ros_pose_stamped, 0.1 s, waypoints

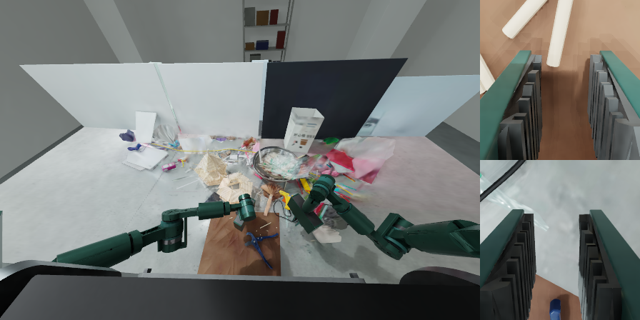R 297 -257 98, 0 0 -100, -91 -42 0, 16. L 324 9 18, 1 0 -100, 87 -49 1, 17. Base. Camera 59 0 844, 67 5 -74, 2 -100 -4
right_pose: {position: {x: 0.2966, y: -0.2571, z: 0.0981}, orientation: {x: 0.843, y: -0.538, z: 0.001, w: 0.002}}
right_gripper: {position: 0.0161}
left_pose: {position: {x: 0.3237, y: 0.0088, z: 0.0175}, orientation: {x: 0.864, y: 0.503, z: 0.004, w: 0.002}}
left_gripper: {position: 0.0174}
base: {forward: 0.0000, left: 0.0000, turn_left: 0.000}

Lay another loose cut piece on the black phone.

right_pose: {position: {x: 0.2966, y: -0.2578, z: 0.0979}, orientation: {x: 0.845, y: -0.535, z: 0.001, w: 0.000}}
right_gripper: {position: 0.0165}
left_pose: {position: {x: 0.3249, y: 0.0103, z: 0.0177}, orientation: {x: 0.864, y: 0.503, z: 0.003, w: 0.000}}
left_gripper: {position: 0.0177}
